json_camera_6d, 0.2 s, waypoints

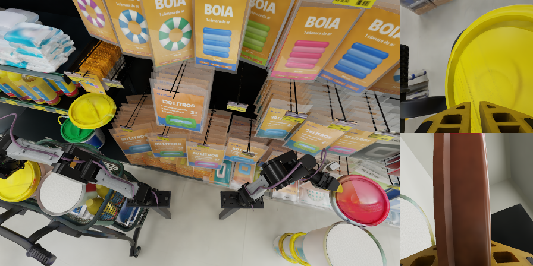R 577 238 797, 81 49 -32, -21 -26 -94, 21. L -780 164 771, -62 60 51, 16 -54 83, 7. Camera 1838, 2 -49 -87
{"right": {"position": [0.577, 0.238, 0.797], "rotation": [0.548, -0.829, 0.108, -0.209, -0.261, -0.943], "gripper": 0.021}, "left": {"position": [-0.780, 0.164, 0.771], "rotation": [-0.767, -0.595, -0.240, 0.160, -0.539, 0.827], "gripper": 0.007}}

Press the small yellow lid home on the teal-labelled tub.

{"right": {"position": [0.549, 0.169, 0.751], "rotation": [0.268, -0.960, 0.079, -0.324, -0.167, -0.931], "gripper": 0.000}, "left": {"position": [-0.787, 0.175, 0.776], "rotation": [-0.820, -0.415, -0.394, 0.152, -0.821, 0.550], "gripper": 0.001}}
